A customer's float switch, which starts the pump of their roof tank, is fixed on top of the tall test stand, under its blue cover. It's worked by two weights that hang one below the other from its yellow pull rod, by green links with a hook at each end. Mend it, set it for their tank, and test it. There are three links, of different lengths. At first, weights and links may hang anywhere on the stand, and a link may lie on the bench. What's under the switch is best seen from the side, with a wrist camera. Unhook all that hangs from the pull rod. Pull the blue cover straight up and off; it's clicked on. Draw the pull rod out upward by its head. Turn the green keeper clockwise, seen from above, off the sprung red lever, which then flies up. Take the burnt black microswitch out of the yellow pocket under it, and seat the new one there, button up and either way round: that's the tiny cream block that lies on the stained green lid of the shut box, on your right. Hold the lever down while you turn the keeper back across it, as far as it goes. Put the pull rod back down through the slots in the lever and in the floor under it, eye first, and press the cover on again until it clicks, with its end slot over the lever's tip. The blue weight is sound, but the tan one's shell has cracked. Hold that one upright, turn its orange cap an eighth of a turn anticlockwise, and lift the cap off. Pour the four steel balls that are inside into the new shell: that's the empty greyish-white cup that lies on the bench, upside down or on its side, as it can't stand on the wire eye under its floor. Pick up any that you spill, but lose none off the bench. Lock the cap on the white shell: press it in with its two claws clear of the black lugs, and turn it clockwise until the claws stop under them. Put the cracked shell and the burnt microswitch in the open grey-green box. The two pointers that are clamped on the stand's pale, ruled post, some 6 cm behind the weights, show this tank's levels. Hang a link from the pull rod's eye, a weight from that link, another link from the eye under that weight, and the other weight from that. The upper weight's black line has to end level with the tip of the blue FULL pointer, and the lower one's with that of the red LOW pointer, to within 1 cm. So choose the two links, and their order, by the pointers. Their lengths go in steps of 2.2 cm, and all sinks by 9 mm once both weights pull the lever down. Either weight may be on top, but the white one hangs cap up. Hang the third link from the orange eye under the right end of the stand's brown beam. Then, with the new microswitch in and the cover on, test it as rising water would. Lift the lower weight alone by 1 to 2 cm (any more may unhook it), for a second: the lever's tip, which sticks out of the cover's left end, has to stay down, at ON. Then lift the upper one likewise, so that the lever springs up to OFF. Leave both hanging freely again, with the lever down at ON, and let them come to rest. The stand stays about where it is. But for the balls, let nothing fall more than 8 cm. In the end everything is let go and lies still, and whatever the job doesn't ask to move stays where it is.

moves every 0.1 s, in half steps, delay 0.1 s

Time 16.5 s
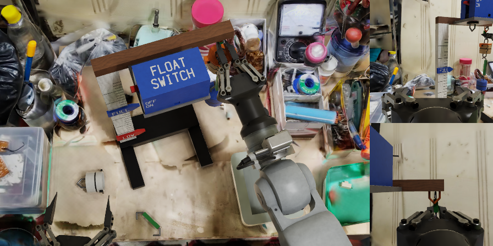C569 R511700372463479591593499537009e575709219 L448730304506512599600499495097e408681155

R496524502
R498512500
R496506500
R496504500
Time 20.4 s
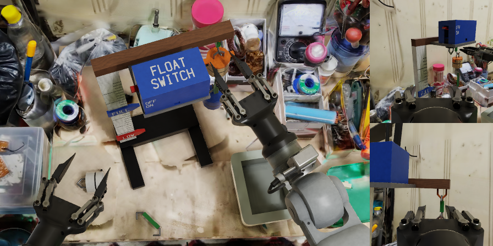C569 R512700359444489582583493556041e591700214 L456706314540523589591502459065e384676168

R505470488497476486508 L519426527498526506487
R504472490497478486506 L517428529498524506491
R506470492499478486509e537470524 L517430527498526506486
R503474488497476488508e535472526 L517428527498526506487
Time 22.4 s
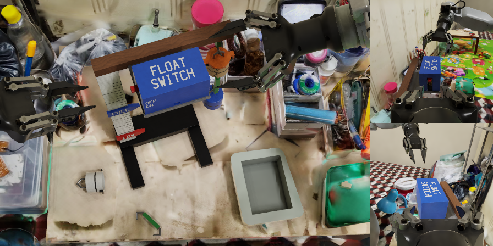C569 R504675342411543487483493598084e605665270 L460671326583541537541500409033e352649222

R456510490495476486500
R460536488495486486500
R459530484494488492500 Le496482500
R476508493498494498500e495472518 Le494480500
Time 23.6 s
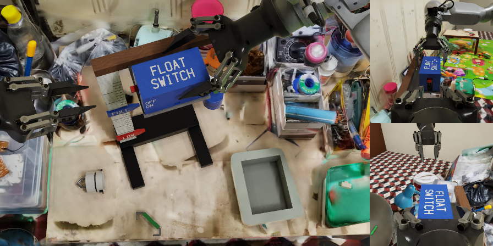C569 R489681338417549473468499595084e601649284 L460670326583541537541500409033e351645222

R494506496
R494504498e504482502
R496504498e504482502
R504504500
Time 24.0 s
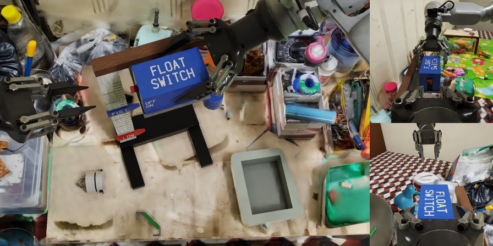C569 R487681338417549473468499595084e601648284 L460671326583541537541500409033e351644222

R504502500
hold
hold
R504500500
R504500498
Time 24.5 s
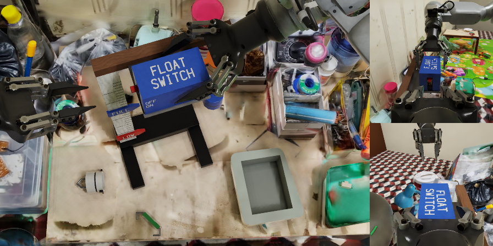C569 R488682338417549473468499595084e601647284 L460671326583541537541500409033e351644222

R502500500500500500460
R500502500500500500460e502490500
R500502500500500500460e502490502
R502502500500500498460
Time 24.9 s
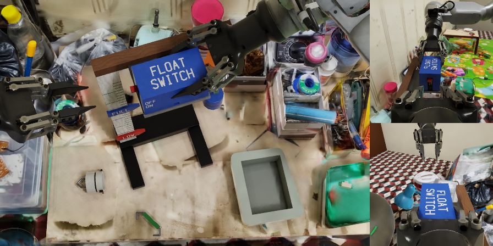C569 R488682337417549473468499595061e602647284 L460671326583541537541500409033e351644222

R502502500500500498460
R502502502500500500460
hold
hold
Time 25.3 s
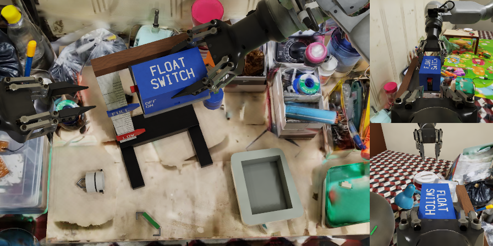C569 R488682337417549473468498595061e602646284 L460671326583541537541500409033e351644222

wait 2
R502492500
R502482500
R500452500
R500426500
R500438500e506462502
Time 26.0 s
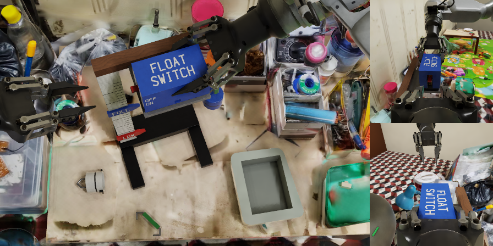C569 R488674337417549473468499595061e602643285 L460671326583541537541500409033e351644222

R502450500e506464502
R504448498
R510452490
R519468483
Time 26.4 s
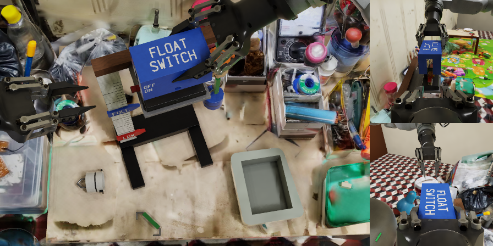C569 R489665337417549473468499595061e604638284 L460671326583541537541500409033e352645223

R537492470 L520506509500502500500e507522522
R550502458e548484452 L539510518500504500500e516548543
R539504468e538482462 L531510513
R533512473 L537510518500506500500
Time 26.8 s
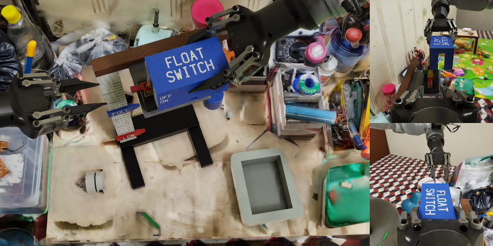C569 R496664331417549473468499595061e609636279 L465672328584541536539500408033e353650227

R531514467 L551516528500508500500
R527514473 L547512520498506498500
R515532475 L543516522e520520547
R505552470 L553520526500504500500e526520555
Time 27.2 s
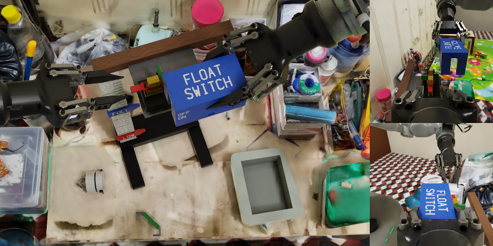C569 R501668326417549473468498595061e614636272 L474674333585541533536500407033e358659237

R505568470 L551522518
R505570474 L537520514
R503568478 L530518511
R505570480 L518510505e501492516
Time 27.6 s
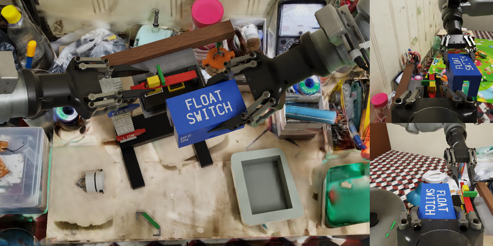C569 R502683321417549473468498595061e616639268 L484678337586540531534500406033e362663245

R505570482 L504504502e492478508
R505570482
R503542488
R500542490
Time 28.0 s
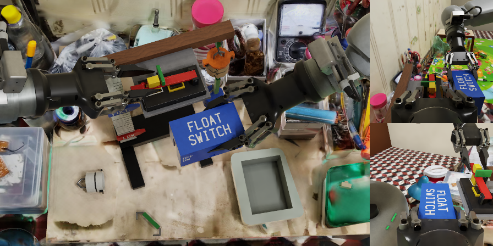C569 R503696317417549472468499595061e617643267 L484679337586541531534500406033e362661246

R498558492 Le492480504
R499576486 Le490474504
R496544492
R494542496
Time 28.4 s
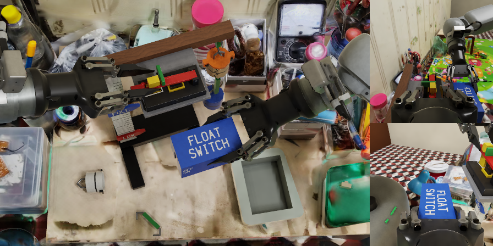C569 R503707316417549473468499595061e616646266 L484679337586541531534500406033e361658247

R490556498
R488574489
R490544494 Le494480504
R488542497 Le492476504
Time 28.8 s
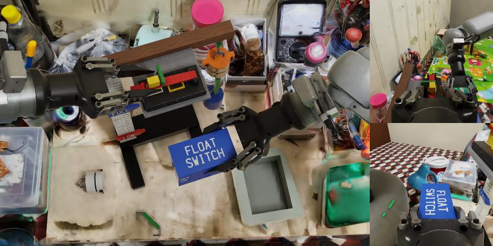C569 R501718315417549473468499595061e614650268 L484679337586540531534499406033e361657247

R486556501
R482574495
R488544497
R488542497e484532503
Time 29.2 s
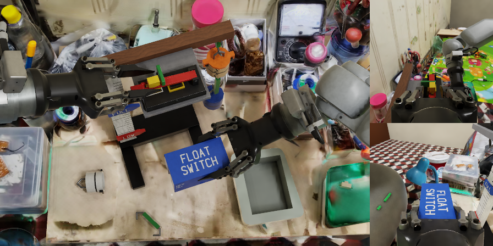C569 R499729315417549473468499595061e611655270 L484679337586541531534500406033e360655247

R486556501e478542503
R480568497 Le496482504
R484538503 Le494480504
R486540501
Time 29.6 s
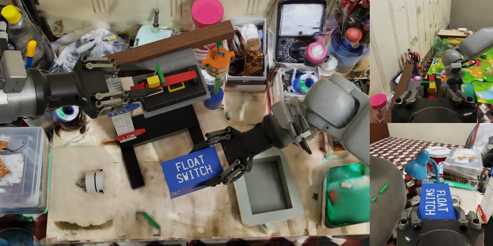C569 R497740314417549473468499595061e607661271 L484679337586540531534499406033e360654247

R484558501
R482574495
R488544497
R488542499
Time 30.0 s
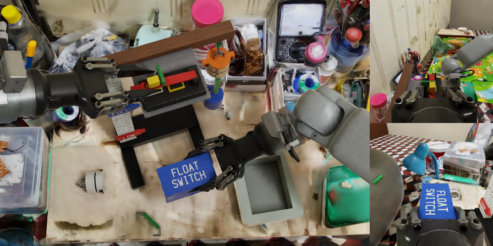C569 R494752314417549473468499595061e602668273 L484679337586541531534500406033e359652248

R484556503e468542501 Le496486504
R480572495e458552500 Le496482504
R484540501
R488530507
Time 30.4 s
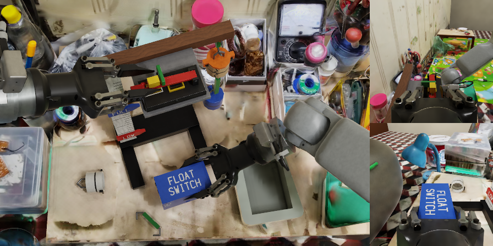C569 R492762313418549472468499595061e597674273 L484679337586541531534500406033e359650248

R490536508
R488542499
R490534498
R492528500
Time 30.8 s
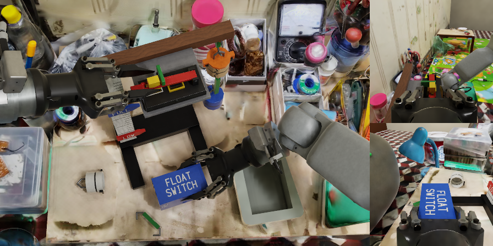C569 R491770314417549473468499595061e592678274 L484679337586541531534500406033e359650248

R494516500
R496512500 Le498486504
R496512500 Le496484504
R496514500
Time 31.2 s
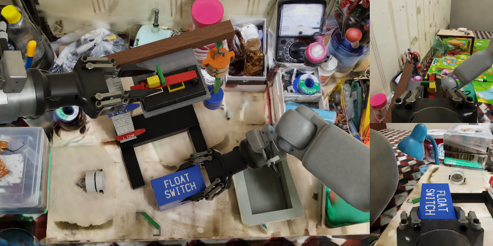C569 R490774314417549473468499595061e589680274 L484679337586541531534500406033e358649248

R496512500
R498510500e488516493
R498512498e490516492
R494508504
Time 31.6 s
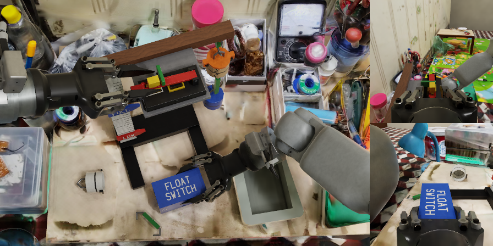C569 R491777314418550473468499595061e588682274 L484679337586541531534500406033e358648248

R494502504
hold
hold
hold
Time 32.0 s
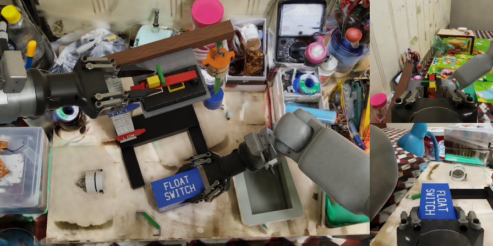C569 R490777314417549473468499595061e587683273 L484679337586541531534500406033e358648248

hold
R500500500500500500520
R500500500500500500520
R500500500500500500518
R500500502500500500506
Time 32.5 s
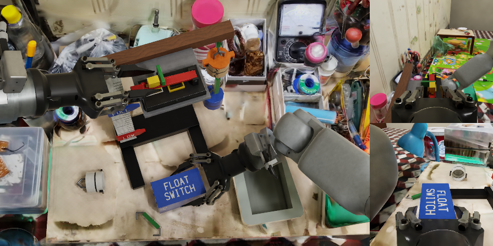C569 R490777314417549473468499595079e587683273 L484679337586541531534500406033e358648248

hold
hold
hold
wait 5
L500500500500500500468
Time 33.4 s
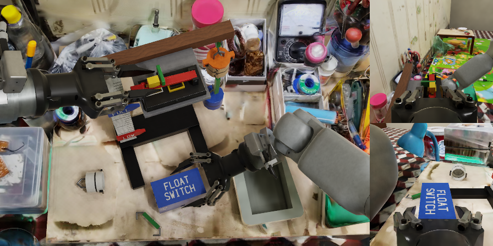C569 R490777314417549473468499595080e587683273 L484679337586541531534500406033e358648248

L500500500500500500468
L500500500500500500480
L500500500500500500489
L500500500500500500489
